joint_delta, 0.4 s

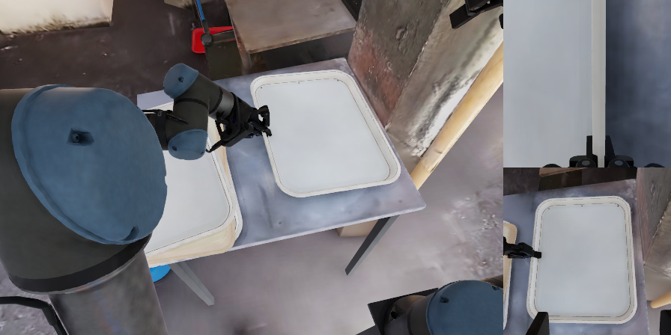R joints -90 -56 -105 -80 102 3, 349 -388 468, 50 19 -85, 4 -98 -20, 88. L joints -103 -117 -107 -31 55 163, 548 -109 87, 6 -60 -80, 4 80 -60, 7. Camera -2 -2 723, 57 -6 -82, -19 -98 -7

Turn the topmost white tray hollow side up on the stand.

L508478489532482507495
